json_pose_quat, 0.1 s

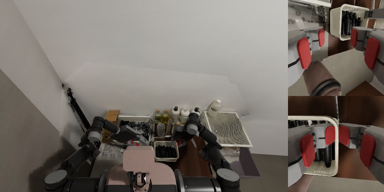R 373 -275 83, -1 11 -99, -4 -99 -11, 10. L 320 8 217, 1 -56 -83, -2 -83 56, 62. Camera -126 -27 1223, 69 2 -73, 0 -100 -2
{"right": {"position": [0.373, -0.275, 0.083], "rotation": [0.056, -0.998, 0.021, 0.004], "gripper": 0.010}, "left": {"position": [0.320, 0.008, 0.217], "rotation": [0.295, 0.955, -0.008, 0.008], "gripper": 0.062}}

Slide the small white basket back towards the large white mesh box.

{"right": {"rotation": [0.056, -0.998, 0.022, 0.004]}, "left": {"gripper": 0.065}}
